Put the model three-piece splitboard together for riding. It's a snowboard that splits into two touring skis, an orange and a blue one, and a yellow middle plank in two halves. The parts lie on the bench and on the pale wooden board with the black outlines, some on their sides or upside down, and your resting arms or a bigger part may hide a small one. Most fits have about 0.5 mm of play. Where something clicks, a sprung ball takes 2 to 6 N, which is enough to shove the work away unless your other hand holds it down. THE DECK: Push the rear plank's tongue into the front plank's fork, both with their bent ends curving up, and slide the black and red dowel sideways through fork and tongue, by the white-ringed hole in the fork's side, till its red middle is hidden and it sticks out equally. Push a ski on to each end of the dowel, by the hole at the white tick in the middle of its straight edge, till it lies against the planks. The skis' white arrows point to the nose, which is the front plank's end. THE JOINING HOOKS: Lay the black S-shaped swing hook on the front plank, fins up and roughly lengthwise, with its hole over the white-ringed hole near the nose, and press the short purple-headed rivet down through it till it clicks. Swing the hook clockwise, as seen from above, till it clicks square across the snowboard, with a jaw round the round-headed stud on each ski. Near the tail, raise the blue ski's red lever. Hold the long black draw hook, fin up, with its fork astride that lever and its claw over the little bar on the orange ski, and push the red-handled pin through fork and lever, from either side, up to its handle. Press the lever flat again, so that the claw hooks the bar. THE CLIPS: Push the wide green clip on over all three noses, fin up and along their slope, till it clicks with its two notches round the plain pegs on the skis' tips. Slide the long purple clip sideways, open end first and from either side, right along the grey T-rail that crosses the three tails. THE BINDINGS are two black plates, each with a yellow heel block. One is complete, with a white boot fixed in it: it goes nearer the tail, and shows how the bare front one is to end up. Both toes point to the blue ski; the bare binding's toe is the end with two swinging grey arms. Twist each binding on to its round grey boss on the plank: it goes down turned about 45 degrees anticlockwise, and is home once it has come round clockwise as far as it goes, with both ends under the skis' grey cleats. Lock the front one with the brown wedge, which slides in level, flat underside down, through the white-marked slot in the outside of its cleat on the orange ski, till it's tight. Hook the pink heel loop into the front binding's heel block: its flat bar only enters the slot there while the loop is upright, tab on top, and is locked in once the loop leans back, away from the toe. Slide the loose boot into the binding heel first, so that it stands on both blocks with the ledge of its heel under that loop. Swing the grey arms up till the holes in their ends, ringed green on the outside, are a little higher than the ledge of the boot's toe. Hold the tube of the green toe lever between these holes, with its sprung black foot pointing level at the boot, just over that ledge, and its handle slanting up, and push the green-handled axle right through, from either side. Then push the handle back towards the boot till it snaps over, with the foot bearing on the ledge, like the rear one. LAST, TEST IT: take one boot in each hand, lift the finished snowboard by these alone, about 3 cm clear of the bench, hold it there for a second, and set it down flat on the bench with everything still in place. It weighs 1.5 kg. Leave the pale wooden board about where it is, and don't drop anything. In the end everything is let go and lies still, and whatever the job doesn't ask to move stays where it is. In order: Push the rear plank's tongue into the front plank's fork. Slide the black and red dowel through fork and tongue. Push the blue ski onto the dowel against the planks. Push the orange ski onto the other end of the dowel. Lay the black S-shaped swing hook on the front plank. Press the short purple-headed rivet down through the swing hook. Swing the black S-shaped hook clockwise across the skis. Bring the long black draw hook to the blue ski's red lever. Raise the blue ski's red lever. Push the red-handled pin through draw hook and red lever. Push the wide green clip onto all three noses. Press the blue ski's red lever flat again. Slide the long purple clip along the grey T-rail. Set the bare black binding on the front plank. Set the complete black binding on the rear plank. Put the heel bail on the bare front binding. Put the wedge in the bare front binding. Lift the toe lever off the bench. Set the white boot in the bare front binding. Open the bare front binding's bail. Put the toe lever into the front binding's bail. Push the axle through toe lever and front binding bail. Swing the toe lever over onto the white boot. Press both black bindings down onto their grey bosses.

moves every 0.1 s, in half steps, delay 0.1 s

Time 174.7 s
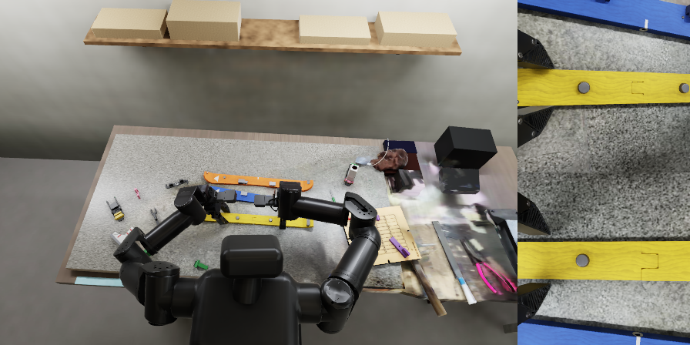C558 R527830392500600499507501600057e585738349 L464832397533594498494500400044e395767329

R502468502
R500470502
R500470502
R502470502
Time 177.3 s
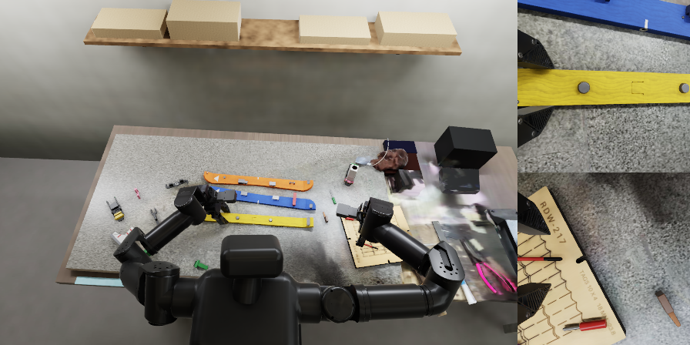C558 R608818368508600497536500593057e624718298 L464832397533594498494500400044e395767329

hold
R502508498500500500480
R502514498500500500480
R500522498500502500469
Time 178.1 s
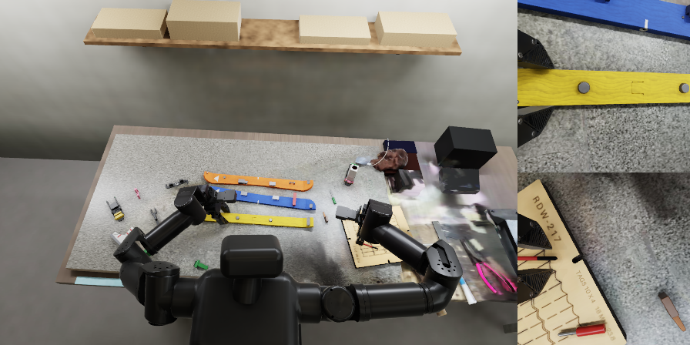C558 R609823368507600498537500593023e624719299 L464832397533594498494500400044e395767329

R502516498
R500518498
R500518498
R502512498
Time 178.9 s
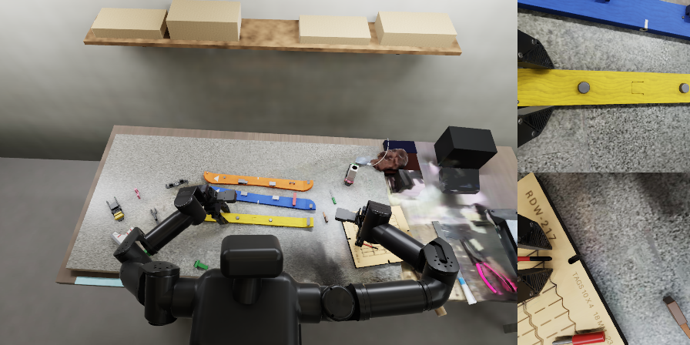C558 R609827368508600497537500593014e623719301 L464832397533594498494500400044e395767329

R498502498500500500486
R498502498500500500495
R498502498500500500495
R498502498500500500495
R498490498
R498478498
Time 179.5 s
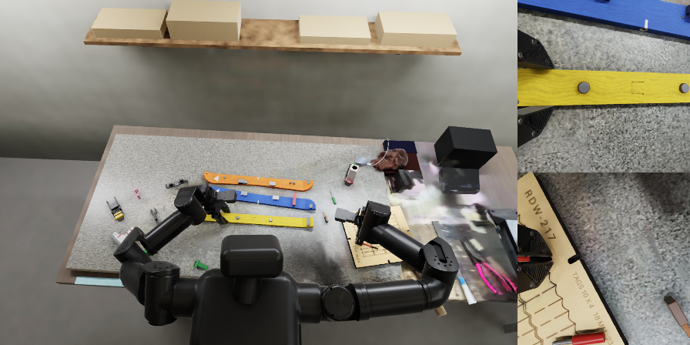C558 R609827367508600497537500593006e623719301 L464832397533594498494500400044e395767329

R500480504
R500478506
R502474504
R500480504
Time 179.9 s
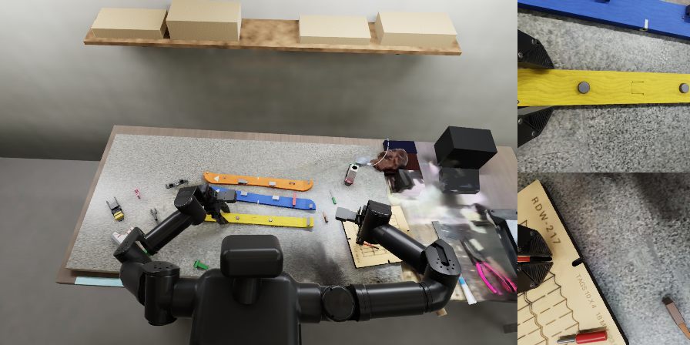C558 R609824367508600496537501593006e623719300 L464832397533594498494500400044e395767329

R500490504
hold
R500498504
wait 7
R485496509500492500495e499500508
R436488529498468502495e493498537
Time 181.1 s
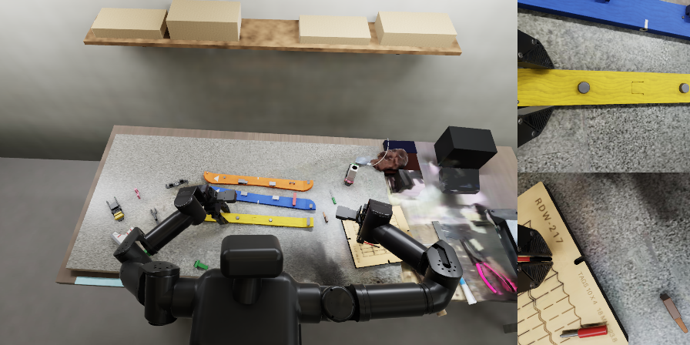C558 R609822368508600497536500593006e623719300 L464832397533594498494500400044e395767329

R367482544494436502495e483498571
R306478542492410503495e469504600
R265478519490396503495e454514616
R252478488490390503495e440528617
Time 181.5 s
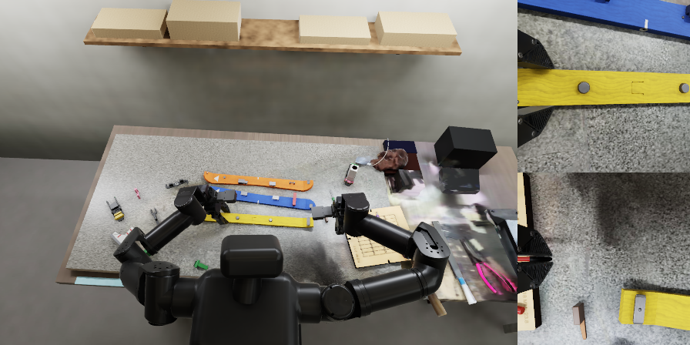C558 R580817376509600498488503599006e619719314 L464832397533594498494500400044e395767329

R261478461494392502495e431538607
R294478445498406502495e432542589
R342478443498426502495e441538566
R405484461500456502495e461526539
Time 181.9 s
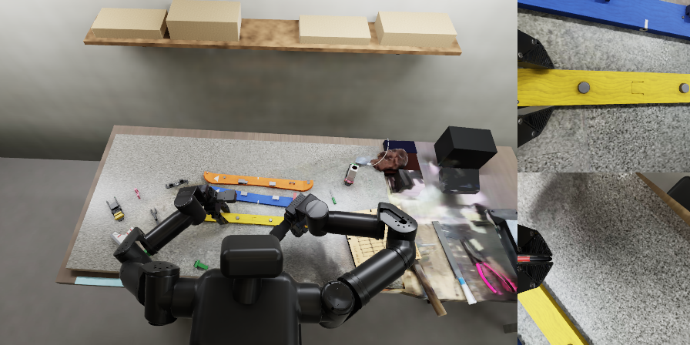C558 R533811368509600502423506564006e606725334 L464832397533594498494500400044e395767329

R461494483500482502495e485512513
R491500493
hold
hold
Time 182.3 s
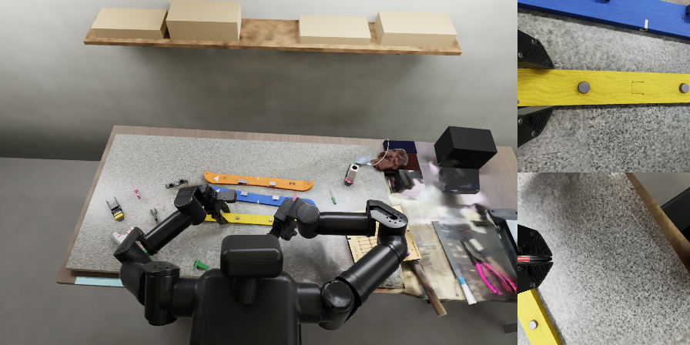C558 R528810366508600503418505557006e602728338 L464832397533594498494500400044e395767329

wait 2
R486508503500494500495e489506509
R447528512502476502495e460516533
R399550515504454504495e426530555
R366568506502442504495e396542566
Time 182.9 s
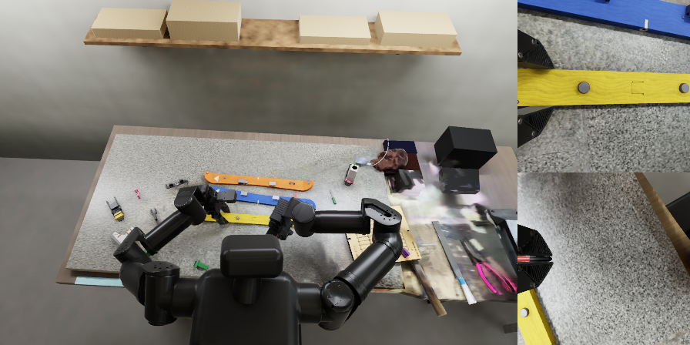C558 R518815369506600506410503543006e594731343 L464832397533594498494500400044e395767329

R357572490500440504495e386544560
R374560479500446504495e395538544
R418540480500464502495e429526523
R465518490500486500495e469512508
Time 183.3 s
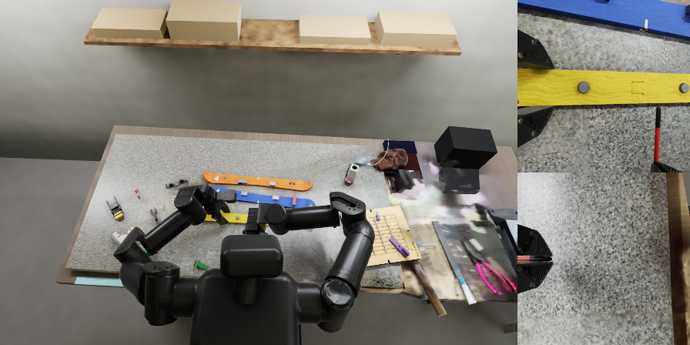C558 R494826366501600508400500508006e578737352 L464832397533594498494500400044e395767329

R492506499
hold
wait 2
R500510502e500504498
R498524506502500500495e496510498
